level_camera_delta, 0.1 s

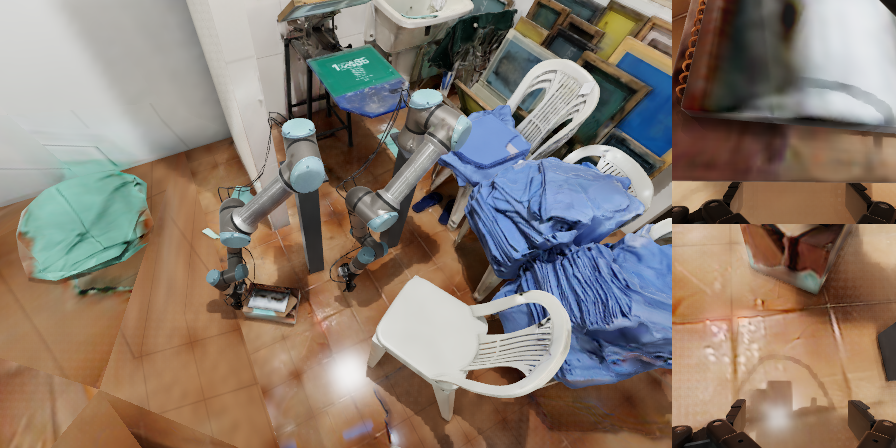R 33 1683 739, -38 92 -9, -32 -4 95, 88. L -501 1783 681, 32 95 -3, -12 0 -99, 88. Camera 999, 0 83 56, 100 0 0

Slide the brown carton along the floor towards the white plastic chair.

R500500500 L520498489500494499500
